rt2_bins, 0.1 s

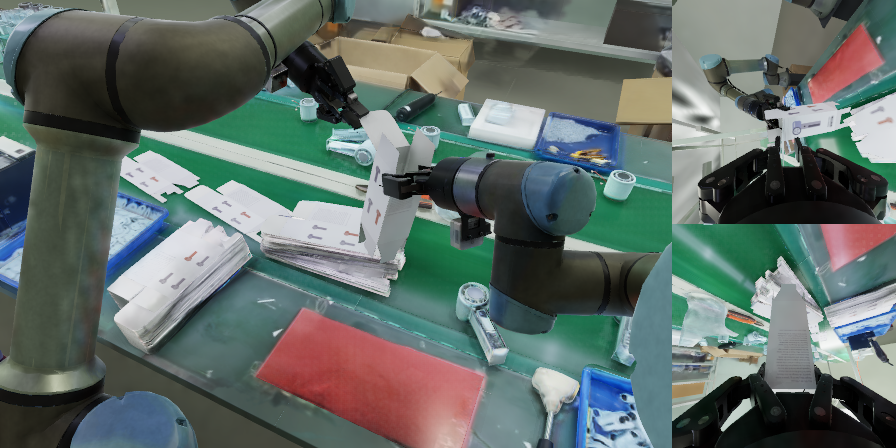R 516 201 293, 52 74 -43, -79 60 8, 68. L 579 315 345, -34 -88 -33, 18 29 -94, 25. Camera -116 9 729, 69 34 -64, 45 -89 0

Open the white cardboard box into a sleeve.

0 126 125 128 150 144 114 175 132 134 123 127 141 136 181
